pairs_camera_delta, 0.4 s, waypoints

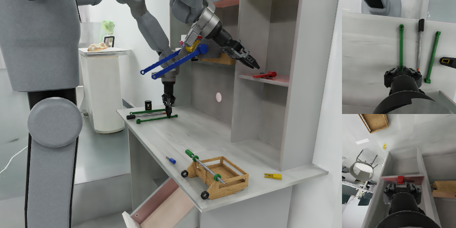R 275 -157 854, 78 59 23, -13 -20 97, 41. L -13 12 1371, -1 96 28, -49 -25 84, 12. Camera 410, 0 -96 -28

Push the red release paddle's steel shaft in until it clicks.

R: position x=+18 y=+11 z=+4 rotation rx=+0.0 ry=+0.5 rz=+0.1 grip=-1 | L: position x=-2 y=+1 z=-1 rotation rx=-0.2 ry=-0.1 rz=+0.2 grip=-12
